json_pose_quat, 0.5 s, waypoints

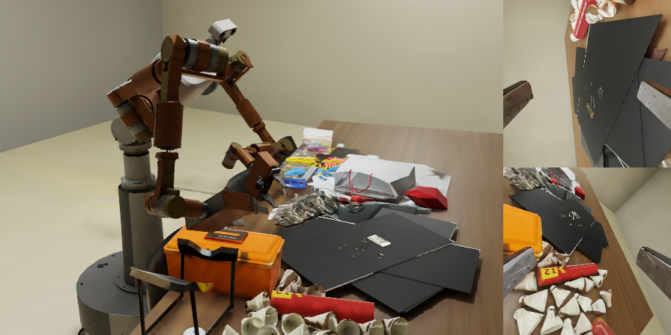R 660 -559 325, 54 75 -37, 76 -25 59, 84. L 607 -84 185, 74 -55 -38, -37 13 -92, 84. Base. Camera 1027 -1717 902, -28 90 -34, 95 30 0
{"right": {"position": [0.660, -0.559, 0.325], "rotation": [0.070, -0.565, -0.606, -0.555], "gripper": 0.084}, "left": {"position": [0.607, -0.084, 0.185], "rotation": [0.221, -0.416, 0.717, -0.513], "gripper": 0.084}, "base": [0.000, 0.000, 0.000]}

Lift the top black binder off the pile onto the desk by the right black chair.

{"right": {"position": [0.707, -0.482, 0.318], "rotation": [0.181, -0.505, -0.604, -0.590]}, "left": {"position": [0.604, -0.134, 0.115], "rotation": [0.225, -0.373, 0.748, -0.500]}}
